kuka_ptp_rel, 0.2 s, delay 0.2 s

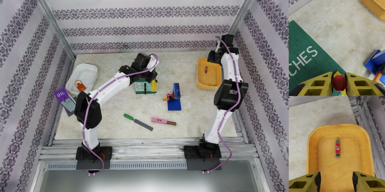R joints -13 122 115 -48 0 1, 532 -430 181, 56 -13 -82, -25 -97 -1, 38. L joints -39 110 98 -32 5 4, 407 -38 211, 52 -50 -69, -70 -71 -1, 14. Camera -162 3 957, 49 1 -87, -1 -100 -2

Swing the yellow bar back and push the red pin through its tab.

R: GRIP(38.7)
L: PTP_REL {A1 -0.04, A2 0.09, A3 0.15, A4 -0.07, A5 -0.03, A6 -0.03}
L: GRIP(0.0)
